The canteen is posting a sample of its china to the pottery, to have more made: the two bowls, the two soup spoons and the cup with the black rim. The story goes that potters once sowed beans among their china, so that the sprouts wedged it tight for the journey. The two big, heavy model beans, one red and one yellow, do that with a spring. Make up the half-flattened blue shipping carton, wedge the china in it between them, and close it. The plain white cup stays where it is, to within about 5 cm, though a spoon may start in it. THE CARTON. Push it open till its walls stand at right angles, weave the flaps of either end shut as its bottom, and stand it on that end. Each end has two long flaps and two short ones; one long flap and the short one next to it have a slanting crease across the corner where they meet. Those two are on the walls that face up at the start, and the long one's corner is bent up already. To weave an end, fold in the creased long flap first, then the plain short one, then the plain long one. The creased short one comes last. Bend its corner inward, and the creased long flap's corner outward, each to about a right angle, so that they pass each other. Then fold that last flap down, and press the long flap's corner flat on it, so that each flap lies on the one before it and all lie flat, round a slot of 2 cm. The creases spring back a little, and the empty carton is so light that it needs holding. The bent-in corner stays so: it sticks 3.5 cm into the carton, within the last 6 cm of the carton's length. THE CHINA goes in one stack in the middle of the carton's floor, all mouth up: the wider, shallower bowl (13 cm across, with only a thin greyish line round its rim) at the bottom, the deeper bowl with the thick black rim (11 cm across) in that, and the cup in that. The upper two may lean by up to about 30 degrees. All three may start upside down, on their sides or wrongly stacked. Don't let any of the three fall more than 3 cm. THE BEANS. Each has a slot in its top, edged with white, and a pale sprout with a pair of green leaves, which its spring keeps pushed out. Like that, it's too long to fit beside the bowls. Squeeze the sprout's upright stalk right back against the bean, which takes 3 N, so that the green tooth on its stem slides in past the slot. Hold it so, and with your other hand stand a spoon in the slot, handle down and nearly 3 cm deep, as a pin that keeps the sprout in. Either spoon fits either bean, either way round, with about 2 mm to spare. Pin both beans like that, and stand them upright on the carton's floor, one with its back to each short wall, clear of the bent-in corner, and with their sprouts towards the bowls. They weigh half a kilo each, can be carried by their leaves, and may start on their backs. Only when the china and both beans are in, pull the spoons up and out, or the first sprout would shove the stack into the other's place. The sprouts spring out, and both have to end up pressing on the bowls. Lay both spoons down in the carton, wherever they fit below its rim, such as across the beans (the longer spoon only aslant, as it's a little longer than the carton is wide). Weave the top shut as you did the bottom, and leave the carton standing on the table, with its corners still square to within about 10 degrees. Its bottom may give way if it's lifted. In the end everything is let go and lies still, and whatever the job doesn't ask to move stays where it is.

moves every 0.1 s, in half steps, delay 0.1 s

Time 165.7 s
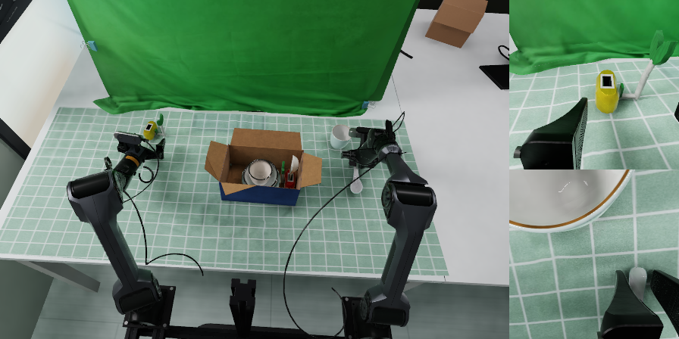C559 R597735395502598521599500487033 L415725417518533592598501480099

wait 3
R499484497
R498468493
R499456491
R499448491
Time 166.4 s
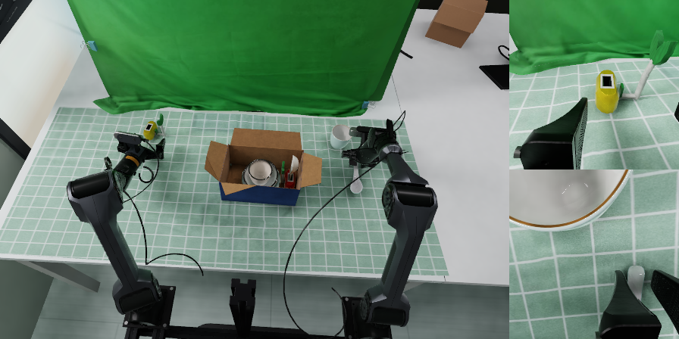C559 R597731394502598521599500487034 L415725417518533592598501480099

R499448491
R499448491
R499442491
R497436490
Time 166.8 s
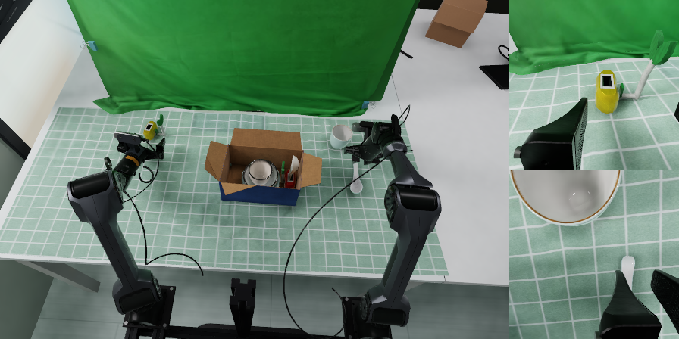C559 R597724393502598521599500487034 L415725417518533592598501480099

R499432491
R499432491
R496446477511498506507
R492462465523498513507
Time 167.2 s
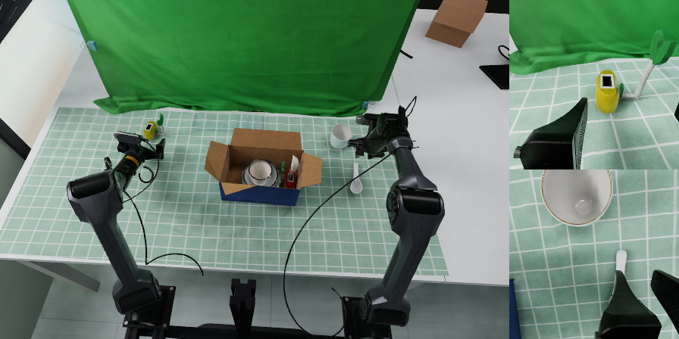C559 R597713392502597522599501487037 L415725417518533592598501480099

R489482455530500516508
R489496460537504516505
R488506457538508512507
R489508455539510510506
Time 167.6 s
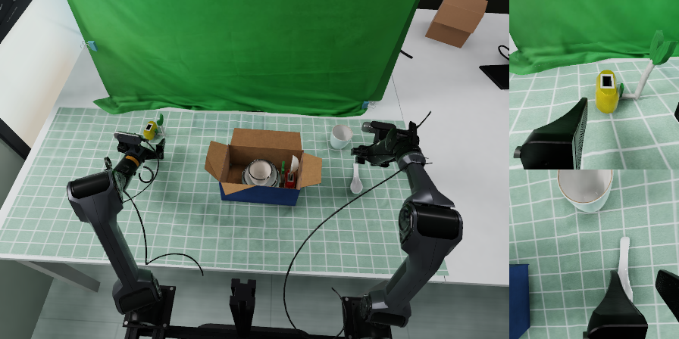C559 R595712382495592538598511486046 L415725417518533592598501480099

R490514452539512504508
R493516450540514500506
R494526447540516491508
R492532446540516485506
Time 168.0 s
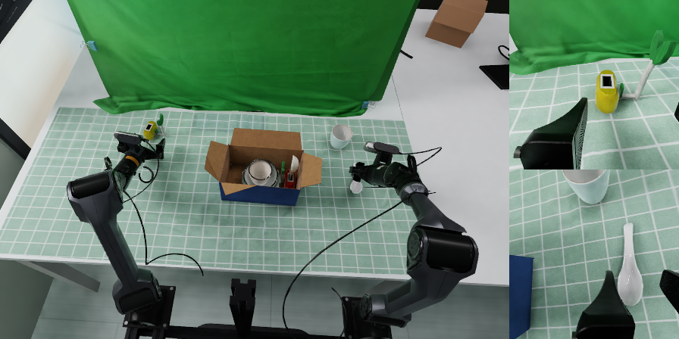C559 R593716372497583556597516481056 L415725417518533592598501480099

R493548455532514471500
R500562466527514461500
R509542482516510468500
R513520494510508480500
